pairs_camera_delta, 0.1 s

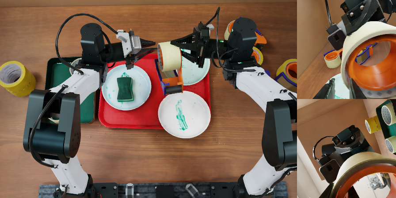R 78 -157 727, -99 -12 11, 0 66 75, 16. L 12 -159 760, 98 -18 12, 19 97 -13, 16. Camera 890, -2 -33 -94

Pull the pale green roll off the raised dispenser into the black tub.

R: grip=-16 | L: position x=+7 y=-5 z=-8 rotation rx=+1.5 ry=+0.4 rz=+0.5 grip=-1
